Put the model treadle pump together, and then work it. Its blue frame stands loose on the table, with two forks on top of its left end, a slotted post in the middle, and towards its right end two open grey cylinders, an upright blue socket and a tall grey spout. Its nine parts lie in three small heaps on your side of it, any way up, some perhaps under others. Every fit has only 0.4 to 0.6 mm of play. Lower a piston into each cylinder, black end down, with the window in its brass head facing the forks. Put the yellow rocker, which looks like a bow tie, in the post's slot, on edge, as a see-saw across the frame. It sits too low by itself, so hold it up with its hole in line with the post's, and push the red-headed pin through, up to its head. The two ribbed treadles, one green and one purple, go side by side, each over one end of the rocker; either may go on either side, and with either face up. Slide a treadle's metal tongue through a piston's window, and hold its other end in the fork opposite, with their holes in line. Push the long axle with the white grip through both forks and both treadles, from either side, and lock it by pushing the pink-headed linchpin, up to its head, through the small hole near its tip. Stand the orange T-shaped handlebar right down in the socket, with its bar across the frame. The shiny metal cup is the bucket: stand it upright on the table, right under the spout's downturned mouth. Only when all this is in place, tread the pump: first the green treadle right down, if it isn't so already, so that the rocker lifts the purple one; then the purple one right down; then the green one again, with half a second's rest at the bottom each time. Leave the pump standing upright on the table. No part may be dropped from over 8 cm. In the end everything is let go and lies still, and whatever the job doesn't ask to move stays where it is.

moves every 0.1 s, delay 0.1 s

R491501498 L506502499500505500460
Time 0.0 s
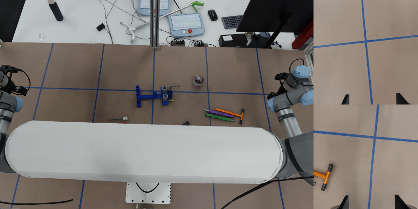C567 R693835399506599490600495507087 L301820403497600508599504489087

R482503496 L513504498499509501460
R459506490501501498500 L528508495499520501460
R440509485501502498500 L541512492498530502490
R420512480501503497500 L554516490498540503460
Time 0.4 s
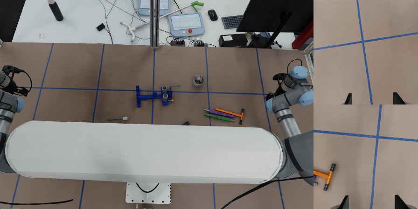C567 R689836398506599490600494507087 L304821402497600508598504482071

R406514477501503496500 L564519488498547503466
R397516475502503496500 L571520487497552503481
R392516473502503496500 L574521486497554503482
R390516472502503496500 L576522485497556503487
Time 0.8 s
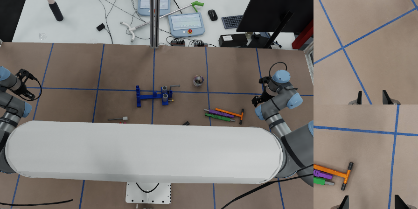C567 R668839393509599490600491504087 L318825400497600507585506447038

R389516472502504496500 L576522485497556503500
R388517471502504496500 L577522485498556503500
R387516472502504496500 L577522485498557503500
R387517472502503496500 L577522486498557503500
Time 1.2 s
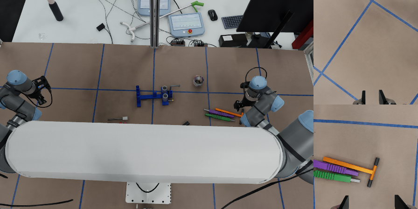C567 R641843387513599491599487501087 L336831396498600506552506415029

R387516472502503496500 L578522486498557503500
R387516471502503496500 L579521487498557502500
R387516471502503496500 L580521487498557502500
R387516471502503496500 L580521487498557502500
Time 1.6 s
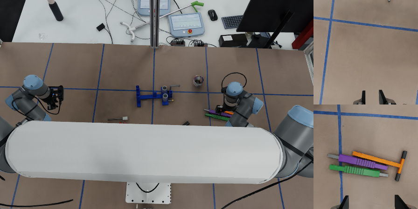C567 R614848382516598492599484498087 L354836392497600505507505400029

R387516471502504496500 L580521487498557502500
R387516471502504496500 L579521487498557502500
R387517471502504496500 L579521486498557501500
R388517471502504496500 L579521486498557501500
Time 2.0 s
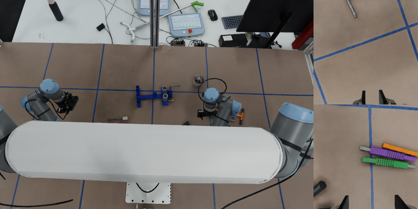C567 R587852376519598493598480495087 L373842389498600504460503408029

R388517472503503496500 L579521486498557501500
R395516473502503496500 L579521486498556501500
R401514475502503496500 L579521486498556501500
R415512478502502497500 L579522486498556501500
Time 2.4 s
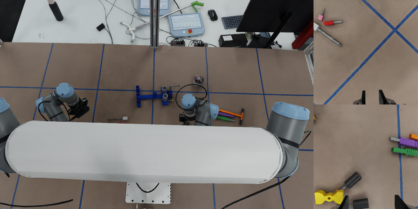C567 R560856370523597494597477492087 L391847385498600503422501437029

R427510481502502497500 L578523486498557501500
R445508486 L579523486498557501500
R459506489 L579522486498557500500
R474503493 L578522486498557500500
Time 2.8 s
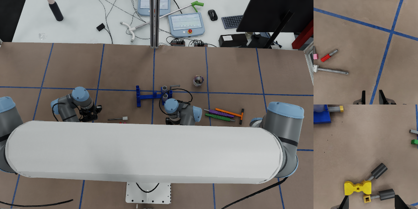C567 R542859366525597495596475490087 L410852381499600502402499479029

R485502496 L578522486498556500500
R492501498 L573520487499553500500
R496500499 L569519488499550500500
R498500499 L560516490499543500500
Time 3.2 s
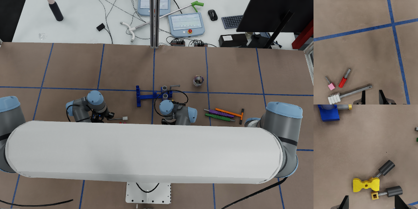C567 R537859365525597496596474489087 L428858378499600501403499525029

L551514491499537500500
L539510493499527500500
L529508495499520500500
L519505496500513499500
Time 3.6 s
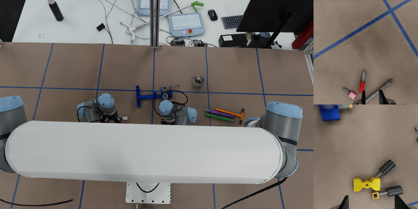C567 R537859364525597496596474489087 L440861375499600500416499555029

L512503498500508499500
L507502499500504499500
L505500499
L503500499
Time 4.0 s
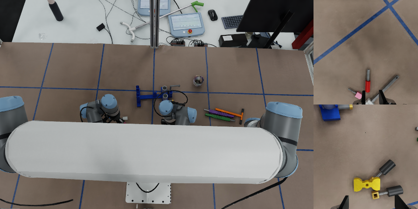C567 R537859364525597496596474489087 L444862375500600500421500561029

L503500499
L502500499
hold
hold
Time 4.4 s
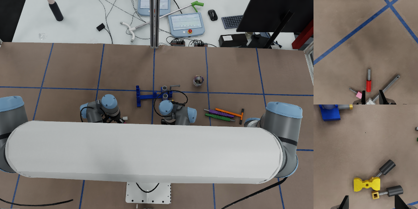C567 R537859364525597496596474489087 L444862375500600500421500562029

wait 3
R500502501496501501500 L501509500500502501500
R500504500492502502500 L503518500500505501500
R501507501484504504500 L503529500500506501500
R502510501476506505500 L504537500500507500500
